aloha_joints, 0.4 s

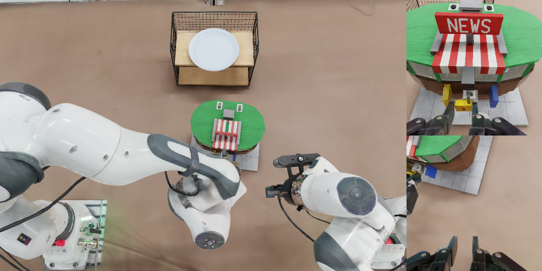R joints 34 -53 57 -166 48 135 42, 80 -171 197, 18 15 -97, 12 -98 -14, 22. L joints -32 25 -56 -130 83 117 -138, 183 -6 125, 71 -11 -70, -12 -99 3, 23. Camera -41 28 1065, 32 2 -95, -1 -100 -3
[-0.557, 0.431, -0.971, -2.273, 1.456, 2.040, -2.411, 0.28, 0.597, -0.918, 0.992, -2.902, 0.844, 2.354, 0.736, 0.26]

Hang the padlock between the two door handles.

[-0.551, 0.446, -0.969, -2.264, 1.445, 2.056, -2.379, 0.00, 0.597, -0.918, 0.992, -2.902, 0.844, 2.354, 0.736, 0.27]
